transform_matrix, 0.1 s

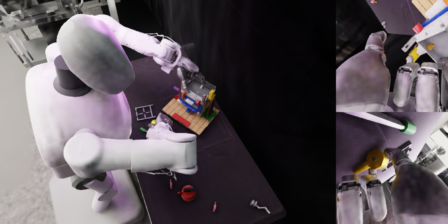R 299 63 17, -23 47 -85, -94 -33 7, 30, tips -51 -75 196, -49 -115 197, -27 -77 96, -7 -80 91, 11 -88 81. L 501 28 248, -12 -63 -77, 97 10 -23, 67, tips -57 57 196, -57 136 197, -27 77 97, -6 80 92, 12 87 83. Camera 120 -559 1063, 22 52 -83, 92 -40 -1
right matrix: 0.244 -0.941 -0.232 0.299 -0.818 -0.329 0.472 0.063 -0.521 0.074 -0.850 0.017; gripper: 0.030; thumb: -0.051 -0.075 0.196; index: -0.049 -0.115 0.197; middle: -0.027 -0.077 0.096; ring: -0.007 -0.080 0.091; little: 0.011 -0.088 0.081
left matrix: -0.220 0.969 -0.115 0.501 0.771 0.101 -0.629 0.028 -0.597 -0.228 -0.769 0.248; gripper: 0.067; thumb: -0.057 0.057 0.196; index: -0.057 0.136 0.197; middle: -0.027 0.077 0.097; ring: -0.006 0.080 0.092; little: 0.012 0.087 0.083

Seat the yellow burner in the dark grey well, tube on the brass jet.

right matrix: 0.245 -0.941 -0.232 0.299 -0.818 -0.329 0.472 0.063 -0.521 0.074 -0.850 0.022; gripper: 0.019; thumb: -0.051 -0.074 0.196; middle: -0.027 -0.077 0.097
left matrix: -0.221 0.968 -0.116 0.501 0.771 0.101 -0.628 0.028 -0.597 -0.228 -0.769 0.248; gripper: 0.070
